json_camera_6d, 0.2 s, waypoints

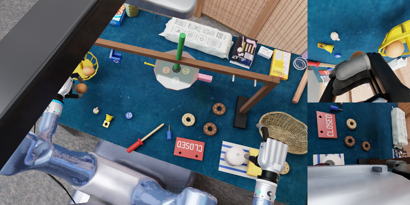R 348 138 863, -32 -26 91, 31 -94 -16, 99, tips -22 47 137, -29 165 135, -29 83 76, -47 87 73, -63 88 64. L -304 -59 1033, 65 12 75, -4 -98 19, 39, tips 33 78 135, 38 137 133, 36 85 76, 53 87 71, 70 91 66. Camera 1083, 0 -35 -94
{"right": {"position": [0.348, 0.138, 0.863], "rotation": [-0.897, -0.228, -0.380, 0.306, -0.939, -0.157], "gripper": 0.099, "thumb": [-0.022, 0.047, 0.137], "index": [-0.029, 0.165, 0.135], "middle": [-0.029, 0.083, 0.076], "ring": [-0.047, 0.087, 0.073], "little": [-0.063, 0.088, 0.064]}, "left": {"position": [-0.304, -0.059, 1.033], "rotation": [-0.761, 0.156, 0.630, -0.044, -0.981, 0.190], "gripper": 0.039, "thumb": [0.033, 0.078, 0.135], "index": [0.038, 0.137, 0.133], "middle": [0.036, 0.085, 0.076], "ring": [0.053, 0.087, 0.071], "little": [0.070, 0.091, 0.066]}}

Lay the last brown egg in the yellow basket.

{"right": {"position": [0.348, 0.138, 0.863], "rotation": [-0.897, -0.228, -0.380, 0.306, -0.939, -0.157], "gripper": 0.099, "thumb": [-0.022, 0.047, 0.137], "index": [-0.029, 0.165, 0.135], "middle": [-0.029, 0.083, 0.076], "ring": [-0.047, 0.087, 0.073], "little": [-0.063, 0.088, 0.064]}, "left": {"position": [-0.352, -0.062, 1.026], "rotation": [-0.764, 0.200, 0.614, -0.160, -0.980, 0.119], "gripper": 0.000, "thumb": [0.033, 0.078, 0.135], "index": [0.038, 0.137, 0.133], "middle": [0.036, 0.085, 0.076], "ring": [0.053, 0.087, 0.071], "little": [0.070, 0.091, 0.066]}}
